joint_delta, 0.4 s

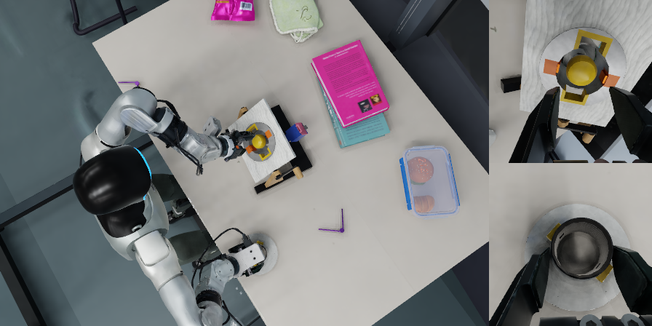R joints 0 -100 57 -40 87 -24 -35, 199 -255 28, 68 -7 -73, -12 -99 -1, 54. L joints -152 25 -126 -12 59 -37 -21, 328 -1 175, 68 -7 -73, 72 20 66, 46. Camera 157 -260 1229, 12 20 -97, 85 -53 0

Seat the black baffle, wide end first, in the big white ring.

R501506503508497498503513 L500500500500500500500499
